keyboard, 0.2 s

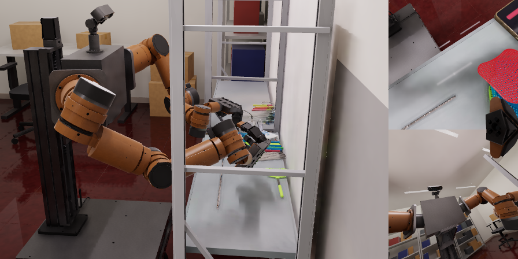R 181 631 1693, -52 -59 62, 15 -77 -62, 116, tips -96 -58 161, -151 -179 143, -128 -201 140, -37 -90 44, -19 -109 35. L 186 780 2145, -3 100 -5, -8 5 100, 106, tips -94 60 159, -143 172 147, -120 194 145, -37 90 43, -18 109 35. Camera 851, 0 34 94, 100 0 0

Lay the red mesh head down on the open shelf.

R> x1 L> a12 f17 w7 k1 q6 j1 x1
